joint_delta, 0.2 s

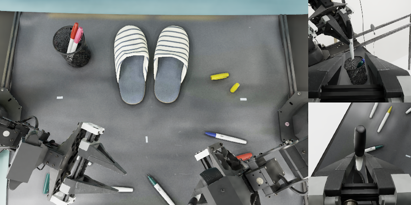R joints 28 -15 27 0 36 0, -188 -101 234, -31 59 -75, 89 46 0, 10. L joints -20 -12 49 4 -37 10, -156 51 270, -38 -93 -2, -90 37 -22, 29. Camera -159 -21 784, 28 1 -96, 2 -100 -1

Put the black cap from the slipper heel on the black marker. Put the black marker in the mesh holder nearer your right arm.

R534481549495517507490 L502474515522550552503
